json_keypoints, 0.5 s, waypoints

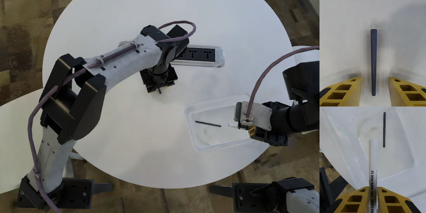R 175 -233 131, 5 30 -95, 98 -18 -1, 8. L 342 19 12, -2 0 -100, 35 -94 0, 31. Camera 40 9 710, 31 1 -95, 2 -100 0
{"right": {"points": [169.2, -269.6, 244.7, 161.2, -230.7, 130.7, 188.5, -235.7, 130.4]}, "left": {"points": [344.5, 19.2, 132.3, 351.3, -5.0, 12.2, 333.6, 42.9, 12.4]}}

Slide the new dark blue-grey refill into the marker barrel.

{"right": {"points": [169.2, -269.6, 244.7, 165.0, -231.4, 130.6, 184.7, -235.0, 130.5]}, "left": {"points": [347.7, 21.9, 130.3, 349.7, 12.9, 10.2, 342.7, 31.6, 10.4]}}
